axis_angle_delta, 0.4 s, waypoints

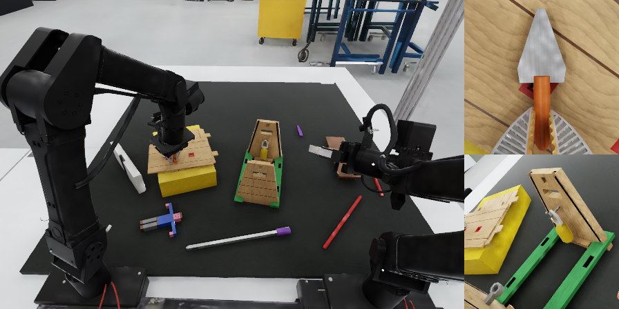R 278 -212 168, 68 69 -27, 52 -70 -49, 89. L 336 188 82, 17 19 -97, 76 -66 0, 8. Camera -208 -4 563, 76 3 -65, 4 -100 0

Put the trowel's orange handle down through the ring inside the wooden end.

right position: 0.3 2.3 0.6; rotation: -0.11 0.17 0.98 5.8; gripper: 4.8
left position: -0.6 0.3 1.9; rotation: 0.50 0.87 0.00 1.7; gripper: 0.0
